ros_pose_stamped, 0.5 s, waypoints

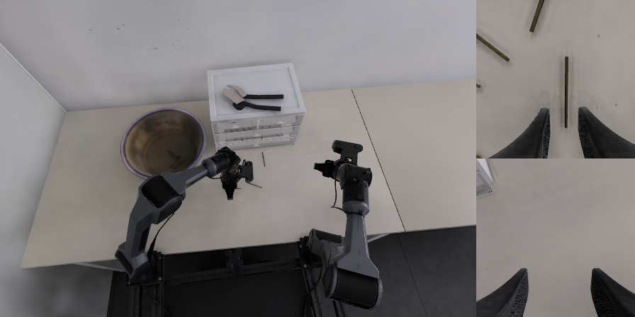R 221 -376 196, 48 -19 -86, -33 -94 2, 50. L 262 -15 34, -1 2 -100, -100 4 1, 22. Camera -115 -32 988, 46 -2 -89, -9 -100 -2
right_pose: {position: {x: 0.2212, y: -0.3758, z: 0.1963}, orientation: {x: 0.950, y: -0.160, z: 0.261, w: 0.053}}
right_gripper: {position: 0.0496}
left_pose: {position: {x: 0.2619, y: -0.0152, z: 0.0341}, orientation: {x: -0.692, y: 0.722, z: 0.010, w: 0.004}}
left_gripper: {position: 0.0215}

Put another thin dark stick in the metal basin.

right_pose: {position: {x: 0.2213, y: -0.3759, z: 0.1965}, orientation: {x: 0.950, y: -0.160, z: 0.261, w: 0.054}}
right_gripper: {position: 0.0503}
left_pose: {position: {x: 0.2593, y: -0.0187, z: 0.0281}, orientation: {x: -0.690, y: 0.724, z: 0.011, w: 0.002}}
left_gripper: {position: 0.0220}
